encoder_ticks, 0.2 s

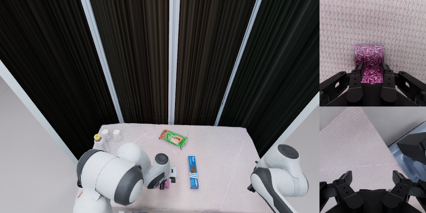R joints 18 -55 -49 -158 -40 111 81, 282 -425 249, 3 2 -100, -82 58 -1, 81. L joints -13 14 -14 -154 15 167 3, 345 43 24, 0 0 -100, -100 1 0, 34. Camera -64 29 1151, 70 3 -72, 3 -100 -2
2255,1423,1485,245,1588,3315,2970,81,1900,2205,1884,295,2224,3947,2084,34

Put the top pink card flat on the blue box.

2247,1420,1479,246,1571,3294,2958,81,1894,2223,1891,304,2232,3956,2075,34
